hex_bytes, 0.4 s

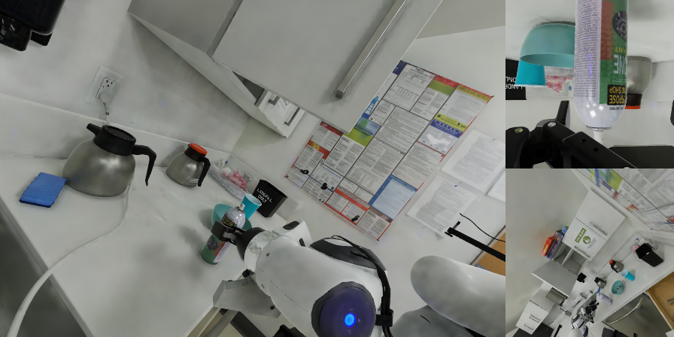R 95 233 480, -24 38 89, -96 4 -28, 89. Camera 381, 9 15 98, 85 -53 0

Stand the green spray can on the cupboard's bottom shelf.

83D7EA8A97ED8257F8000
